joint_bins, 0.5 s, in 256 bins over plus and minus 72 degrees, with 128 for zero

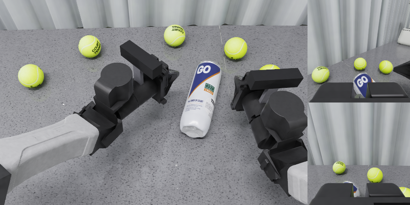R joints 17 79 39 38 10 3, 424 -197 120, 99 13 -5, 12 -99 -5, 0. L joints -36 105 67 36 9 -2, 436 -48 122, 71 -70 -4, -70 -71 4, 0. Camera 3 -2 653, 55 1 -83, 1 -100 0

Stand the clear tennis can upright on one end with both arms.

128 128 128 128 128 128 0 128 128 128 129 128 128 0
